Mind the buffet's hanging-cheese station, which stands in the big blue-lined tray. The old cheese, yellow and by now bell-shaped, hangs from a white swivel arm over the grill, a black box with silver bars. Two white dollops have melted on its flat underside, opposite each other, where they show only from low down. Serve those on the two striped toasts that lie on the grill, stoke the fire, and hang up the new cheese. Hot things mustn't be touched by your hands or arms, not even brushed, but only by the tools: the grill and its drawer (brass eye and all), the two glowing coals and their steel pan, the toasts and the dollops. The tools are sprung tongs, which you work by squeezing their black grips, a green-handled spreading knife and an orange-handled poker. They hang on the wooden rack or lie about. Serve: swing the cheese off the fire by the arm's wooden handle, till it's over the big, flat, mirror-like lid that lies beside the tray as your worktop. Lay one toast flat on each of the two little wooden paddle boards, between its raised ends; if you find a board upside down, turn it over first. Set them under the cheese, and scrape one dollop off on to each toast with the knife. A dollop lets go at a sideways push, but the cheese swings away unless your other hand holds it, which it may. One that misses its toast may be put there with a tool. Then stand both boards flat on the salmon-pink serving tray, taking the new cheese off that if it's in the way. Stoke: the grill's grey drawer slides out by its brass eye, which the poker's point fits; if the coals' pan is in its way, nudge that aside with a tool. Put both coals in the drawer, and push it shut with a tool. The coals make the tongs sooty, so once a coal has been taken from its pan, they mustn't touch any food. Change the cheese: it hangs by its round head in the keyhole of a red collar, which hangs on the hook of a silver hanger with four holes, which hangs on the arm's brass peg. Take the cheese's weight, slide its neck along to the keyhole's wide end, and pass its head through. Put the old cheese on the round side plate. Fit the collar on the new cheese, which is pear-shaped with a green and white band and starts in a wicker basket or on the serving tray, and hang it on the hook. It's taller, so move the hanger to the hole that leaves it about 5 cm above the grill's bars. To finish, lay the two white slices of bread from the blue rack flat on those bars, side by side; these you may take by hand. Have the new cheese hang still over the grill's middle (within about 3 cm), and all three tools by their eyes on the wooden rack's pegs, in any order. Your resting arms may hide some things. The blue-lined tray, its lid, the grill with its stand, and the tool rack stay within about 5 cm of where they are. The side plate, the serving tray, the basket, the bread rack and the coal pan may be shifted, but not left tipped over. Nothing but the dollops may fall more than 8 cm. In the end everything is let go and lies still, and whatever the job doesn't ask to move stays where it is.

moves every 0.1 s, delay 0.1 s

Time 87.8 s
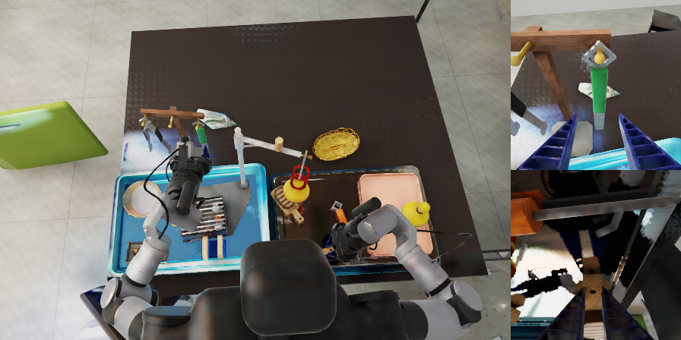C567 R555826311470595493521500402020e616751263 L450777387508539592600500491051e413765269

R500486501
R500491501
R500496501
hold
hold
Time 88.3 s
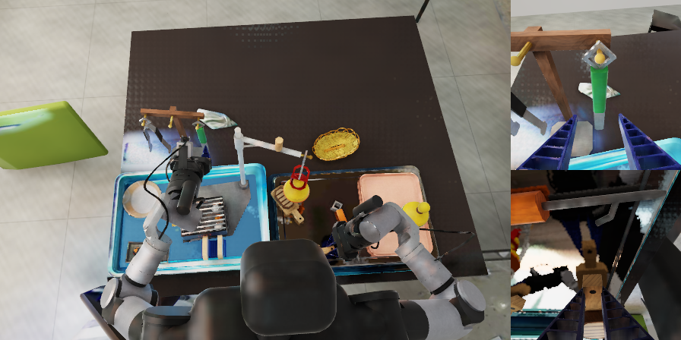C567 R555822311470595493521500402020e617749263 L450777387508539592600500491051e413765269

R501496506500506500490
R502493511500513500490
R503493514501516500490
R503493515501517500490
R502495515500517500490
R502497515500517501490
